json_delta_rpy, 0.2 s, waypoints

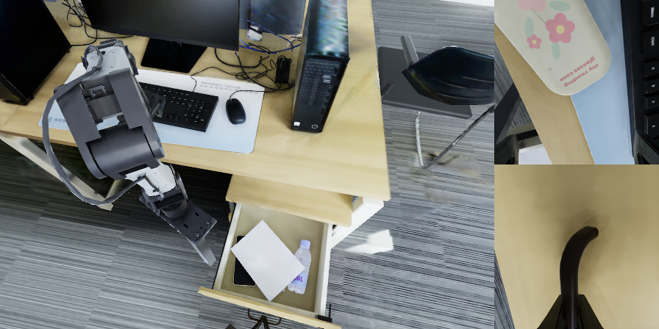R -71 -34 -219, 78 32 -54, 49 22 84, 9. L 123 504 92, 10 7 -99, 97 22 11, 76. Camera -87 10 683, 40 30 -87, 60 -80 0

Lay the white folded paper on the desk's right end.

{"right": {"position": {"x": 1.3, "y": -0.5, "z": 1.9}, "rotation": {"roll": -0.5, "pitch": -0.9, "yaw": 0.5}, "grip": 0.00}, "left": {"position": {"x": 19.8, "y": -32.9, "z": -3.9}, "rotation": {"roll": -0.9, "pitch": 3.5, "yaw": -13.0}, "grip": 0.86}}
